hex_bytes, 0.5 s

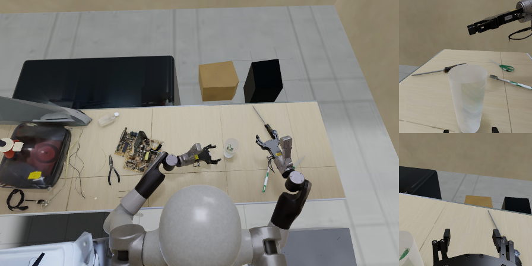R 326 969 398, -27 27 92, 96 1 28, 69. L 95 1100 349, 91 31 29, 31 -1 -95, 69. Camera 1179, 1 92 39, 100 -1 0

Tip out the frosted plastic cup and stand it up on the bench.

8008008008008008000007B48049077F07E680E000
